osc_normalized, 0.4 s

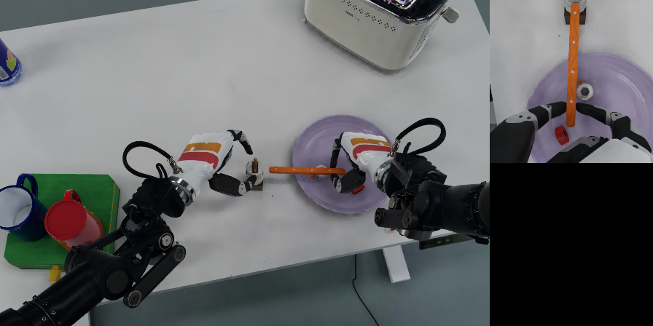R 451 -204 62, 2 43 -90, 98 -17 -5, 9, tips -8 116 202, -9 149 204, -16 119 145, -37 124 145, -55 128 144. L 483 -55 83, -12 -69 -71, 98 -21 4, 44, tips -16 112 185, -12 183 187, 1 134 131, 21 141 129, 39 150 128. Camera 148 9 948, 37 -7 -93, -18 -98 0

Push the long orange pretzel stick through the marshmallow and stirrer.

[0.000, 0.000, 0.000, 0.000, 0.000, 0.000, 1.00, 0.000, 0.000, 0.000, 0.000, 0.000, 0.000, 0.000, 0.000, 0.000, 0.000, 0.000, 0.000, 0.000, 0.000, 0.000, -0.001, -0.026, -0.048, -0.005, 0.003, 0.006, 0.08, 0.000, 0.000, 0.000, 0.000, 0.000, 0.000, 0.000, 0.000, 0.000, 0.000, 0.000, 0.000, 0.000, 0.000, 0.000]
